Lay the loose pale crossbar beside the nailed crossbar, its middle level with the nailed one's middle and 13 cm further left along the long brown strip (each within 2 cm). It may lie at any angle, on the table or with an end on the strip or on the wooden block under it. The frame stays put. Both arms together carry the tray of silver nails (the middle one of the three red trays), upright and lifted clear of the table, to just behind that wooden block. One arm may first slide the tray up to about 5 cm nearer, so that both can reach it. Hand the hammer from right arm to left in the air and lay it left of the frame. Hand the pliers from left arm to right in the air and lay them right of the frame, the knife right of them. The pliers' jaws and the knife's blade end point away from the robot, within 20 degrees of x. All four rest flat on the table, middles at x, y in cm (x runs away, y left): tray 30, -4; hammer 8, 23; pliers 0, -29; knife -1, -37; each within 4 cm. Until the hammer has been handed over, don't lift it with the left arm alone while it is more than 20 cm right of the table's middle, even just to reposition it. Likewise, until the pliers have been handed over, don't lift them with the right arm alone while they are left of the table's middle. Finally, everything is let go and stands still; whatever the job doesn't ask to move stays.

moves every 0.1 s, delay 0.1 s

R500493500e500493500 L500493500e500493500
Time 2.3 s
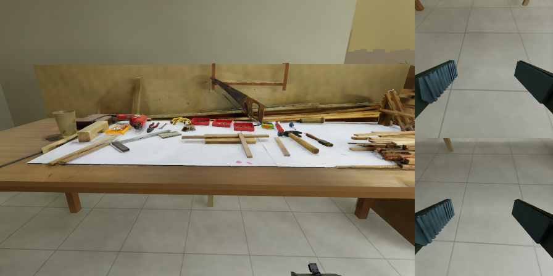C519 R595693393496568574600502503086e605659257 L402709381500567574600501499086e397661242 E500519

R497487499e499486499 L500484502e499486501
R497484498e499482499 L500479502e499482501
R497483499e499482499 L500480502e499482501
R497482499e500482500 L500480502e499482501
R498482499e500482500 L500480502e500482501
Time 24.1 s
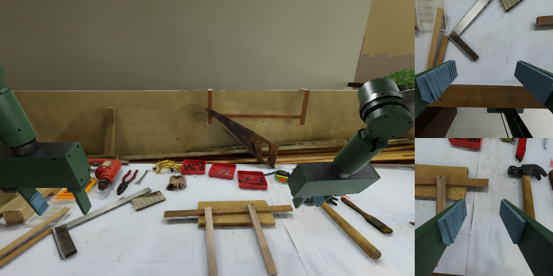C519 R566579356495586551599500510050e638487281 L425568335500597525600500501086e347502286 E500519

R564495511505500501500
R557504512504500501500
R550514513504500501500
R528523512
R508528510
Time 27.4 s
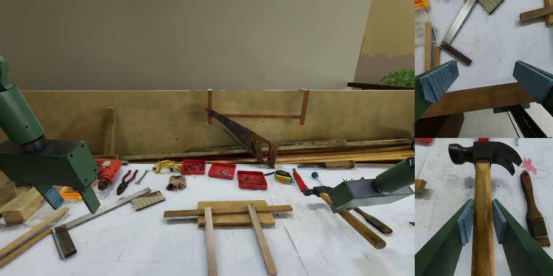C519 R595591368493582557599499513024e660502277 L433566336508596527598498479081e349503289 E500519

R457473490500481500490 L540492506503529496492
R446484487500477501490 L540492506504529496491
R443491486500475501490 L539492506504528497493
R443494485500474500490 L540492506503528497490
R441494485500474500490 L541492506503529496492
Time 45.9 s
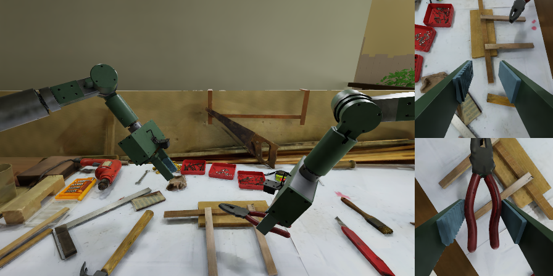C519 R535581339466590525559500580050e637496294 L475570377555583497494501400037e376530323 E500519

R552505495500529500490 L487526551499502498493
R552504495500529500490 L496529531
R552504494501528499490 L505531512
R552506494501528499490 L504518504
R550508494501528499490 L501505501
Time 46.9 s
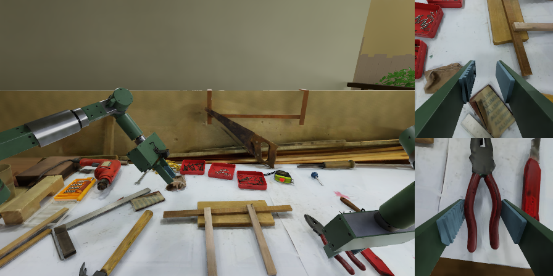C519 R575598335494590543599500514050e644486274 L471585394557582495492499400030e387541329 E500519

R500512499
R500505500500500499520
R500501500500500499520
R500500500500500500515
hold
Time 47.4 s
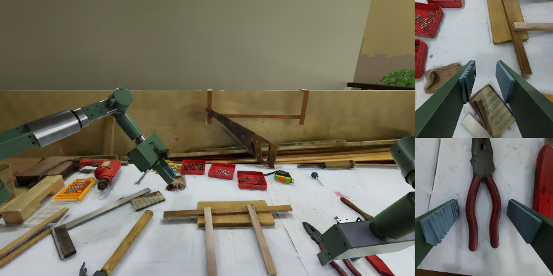C519 R575602335494590543599500514070e641486277 L471585394557582495492499400030e387541329 E500519

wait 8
R501488498
R501476495
R499463494501499500500
R497455494501498501500
R479463510501491502495
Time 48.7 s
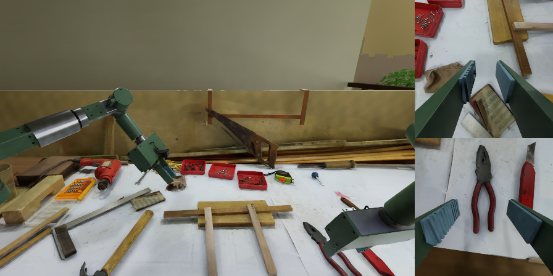C519 R575591333494590543599499515070e645486272 L471585394557582495492499400030e387541329 E500519

R463475525502483502495
R455488532502479502492
R452494535502479503493
R452497536501479503491
R452497536501478502493
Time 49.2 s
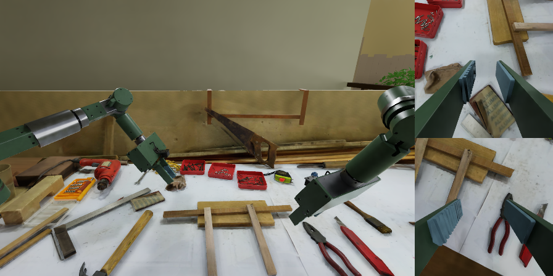C519 R552580349474588541586502551057e642493285 L471585394557582495492499400030e387541329 E500519

R452498536502478503492
R452498535502479503493
R452497535501479502491
R451497535501478502493
R451498535501478503492
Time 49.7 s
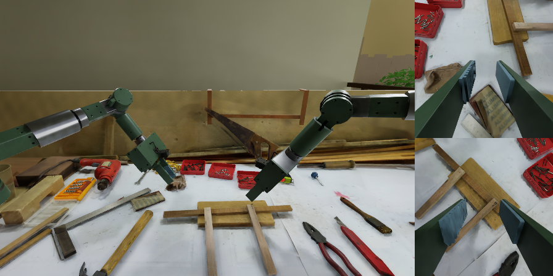C519 R526577368456585530557501582046e630507307 L471585394557582495492499400030e387541329 E500519

R451499534501479503493
R451498534501479503491
R451497534501478502493
R451501532501479502492
R451505530500480502494
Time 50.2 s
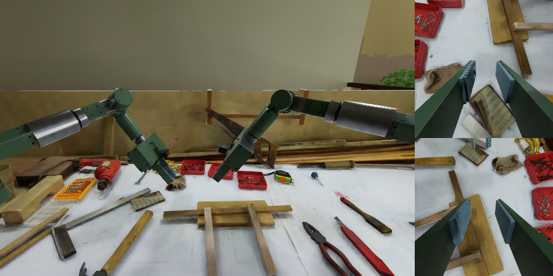C519 R504575385445582514524499597034e611523323 L471585394557582495492499400030e387541329 E500519

R465516518499488501500
R478524505499496501500
R491515501
R498504500
R499500500
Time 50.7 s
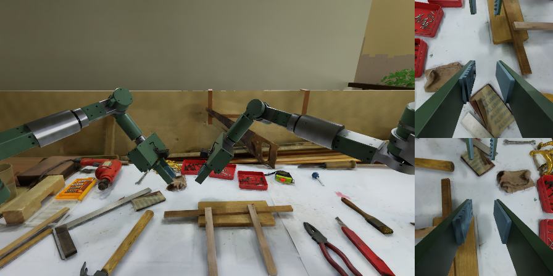C519 R492583392442582505509500600031e592533330 L471585394557582495492499400030e387541329 E500519

hold
B505500497
B510499494
B515499491
B518499490
B519498489
B519498489
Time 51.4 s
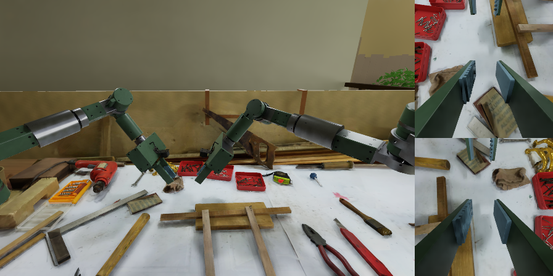C519 R493584394442582505509500600031e593535331 L473587397557582495492499400030e388542332 E500519

B518498489
B518498489
B518498489
B519498489
B519498489
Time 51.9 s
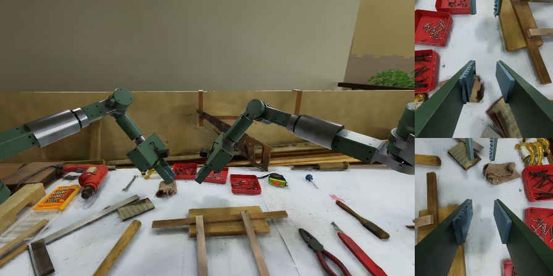C519 R492584395442582505509500600031e591535332 L471587398557582495492499400030e386543333 E500519

B519498489
B519498489
B518498489
B518498489
B519498489
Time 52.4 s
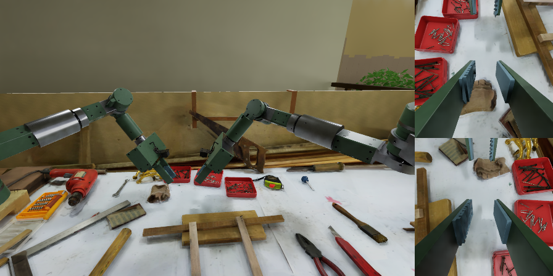C519 R492586397442582506510500600031e591537334 L472589400557582494491499400030e386545335 E500519

B519498490
B519498489
B519498489
B519498489
B519497489
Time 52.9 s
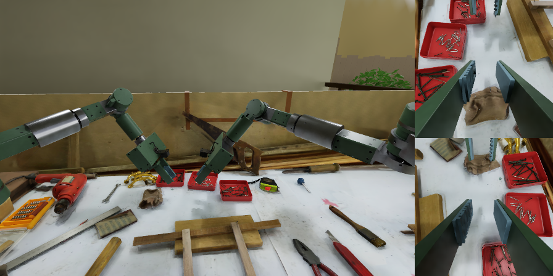C518 R492585397442582506509500600031e592536334 L472588400557582495491499400030e387544335 E500519

B519497489
B518498489
B518498490
B518498489
B519498490
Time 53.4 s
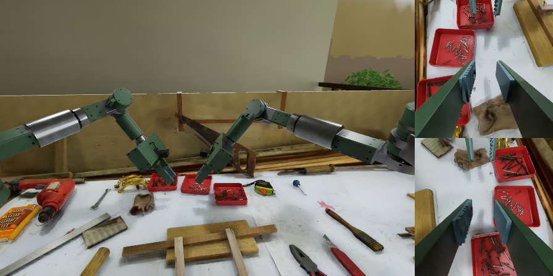C519 R492585398442582505509500600031e592536335 L472588400557582495492499400030e388543335 E500519

B519498489
B519498489
B519498489
B514498492
B509499495
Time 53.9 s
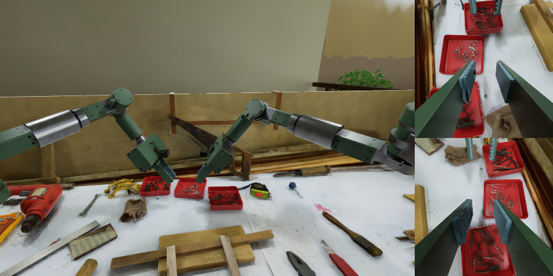C518 R493581397442582505509500600031e592532335 L472584400557582495492499400030e388539333 E500519

hold
hold
hold
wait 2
R497510498500499500500 L505510499
R493521497 L509520498
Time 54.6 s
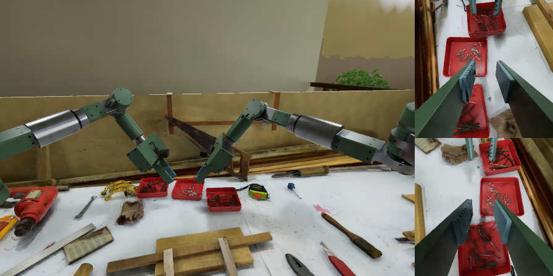C519 R491587394442581505508500600031e592538332 L473589396557582495492500400030e387546331 E500519

R491531497500498500500 L512530497
R489536497 L513535498
R491527498 L509527498
R494518499 L505518499
R497511500 L503512500
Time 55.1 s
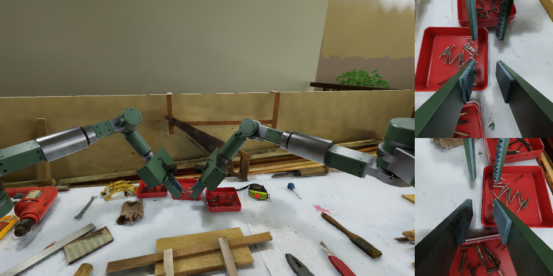C519 R487601393442581504506499600031e590545333 L478603395557582495492500400030e387551332 E500519

R498509500 L503508500
R499505500500500500470 L502504500500500500470
R499501500500500500470 L501501500500500500470
R500500500500500500485 L500500500500500500486
hold
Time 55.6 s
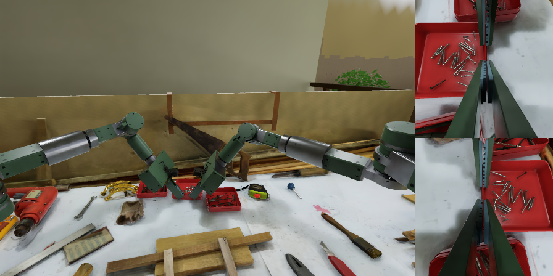C519 R486603393442581505507499600002e590546334 L479605395557582495492500400002e387553332 E500519

hold
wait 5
R499492499 L499493499
R499484498 L499485498
R499478495 L499478496
R499475493 L499474493
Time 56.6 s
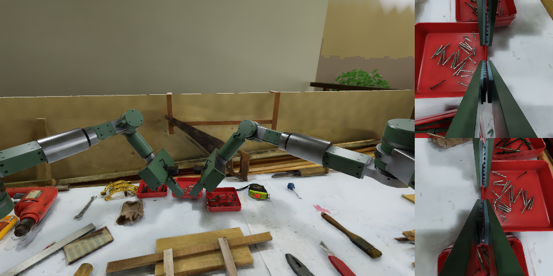C519 R486598392442581505507500600002e590544333 L479601394557582495492499400002e387550332 E500519

R498478491 L498478491
R498482490 L497482490
R499490494 L498490495
R500497499 L499497499
hold
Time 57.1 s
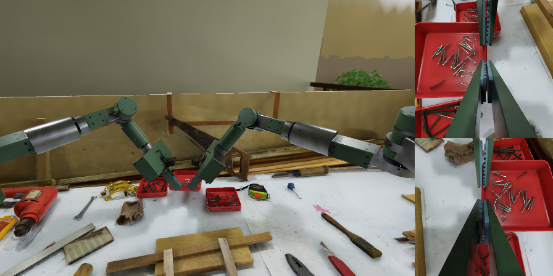C519 R486591389442581505507500600002e591539332 L478593390557582495492499400002e383546330 E500519

hold
R499499488500496500499 L499499487500497500499
R498499476500493500499 L498499474500493500499
R497498467500491500499 L495499464500491500499
R496498461500489500499 L495499458500490500499
R496498459500488500499 L494497456501489499499
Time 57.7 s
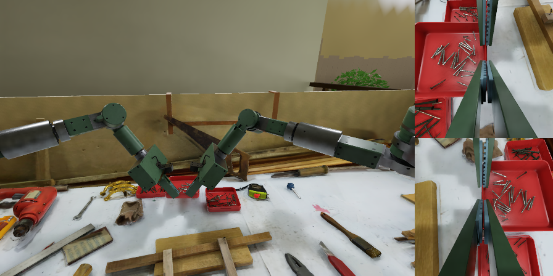C519 R485591377442582498496500600002e595538332 L477593378557582500503498400002e372544326 E500519

R497499460501488500499 L495497456501489499499
R497509469500491500499 L496508467501492500499
R498519477500493500499 L497518476501494500499
R499523489500497501499 L498523488501497500499
R500524497 L499523498
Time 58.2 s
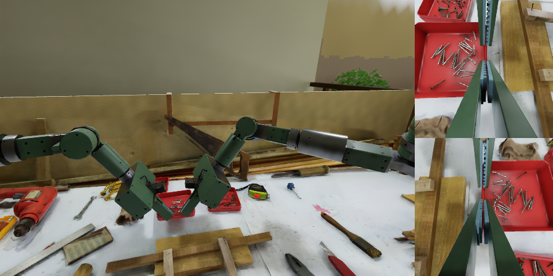C519 R483596361443582489480499598002e598539332 L475598360556582510519499402002e358540318 E500519

R500518500 L500517500
R500511500 L500511500
R500505500500500500516 L500505500500500500516
R500501500500500499516 L500501500500500500516
R500500500500500499507 L500499500500500500507
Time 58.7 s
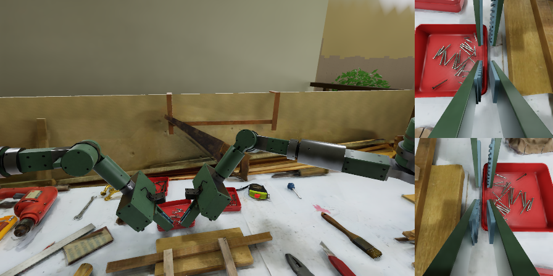C519 R483603360443581488478499598018e600543333 L475605360556582511519500402018e357543318 E500519

hold
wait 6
R504487501 L495488499
R508475501 L492476498
R518463498 L483463496
R527456494 L474456493
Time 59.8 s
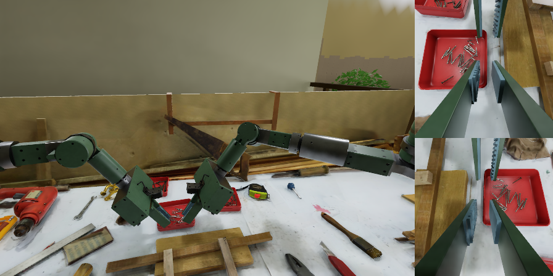C519 R487594360444582488478499598018e603538331 L471596359556582510519499402017e354540315 E500519

R535454490 L465454490
R540456486 L459456486
R542458485 L458458486
R541459485 L460459487
R532468489 L468467490
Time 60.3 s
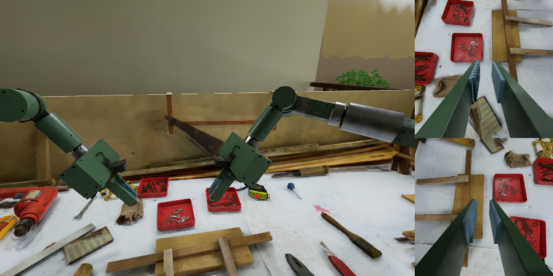C519 R507571352444582488478499598018e619527324 L451574352556582510519499402017e342535304 E500519

R524476492 L476475492
R512488495 L488488496
R503496499 L497496499
hold
hold
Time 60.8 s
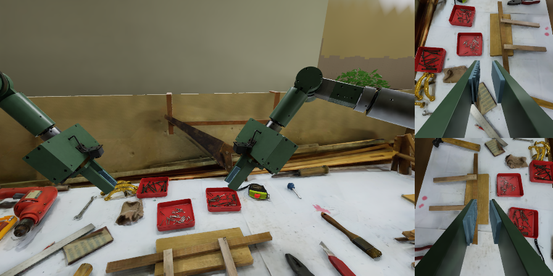C519 R513565350444582488478499598018e626524320 L445567350556582511520500402017e338534299 E500519

hold
hold
hold
hold
hold
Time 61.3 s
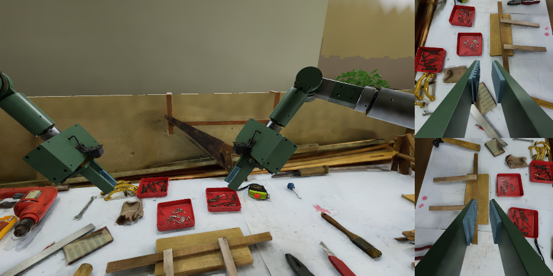C519 R513565350444582488478499598018e626524320 L445567350556582511520500402017e338534299 E500519

hold
hold
hold
hold
hold
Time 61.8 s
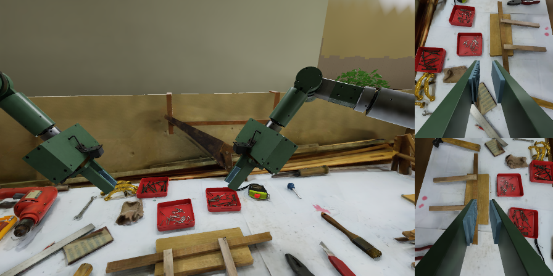C519 R513565350444582488478499598018e626524320 L445567350556582511520500402017e338534299 E500519

done
